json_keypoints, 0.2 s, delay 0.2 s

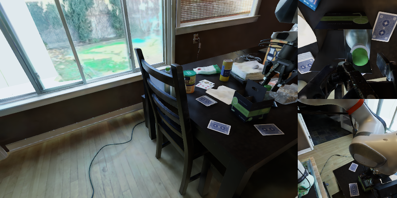R 373 -271 166, 8 25 -96, -96 29 0, 44. Camera 109 399 485, 77 -34 -54, -44 -89 -7
{"arm": {"points": [363.1, -301.4, 281.3, 403.4, -280.9, 165.6, 341.8, -261.9, 165.4]}}

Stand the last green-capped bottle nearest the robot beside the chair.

{"arm": {"points": [365.8, -301.7, 314.3, 384.6, -275.2, 198.3, 365.5, -268.9, 198.4]}}
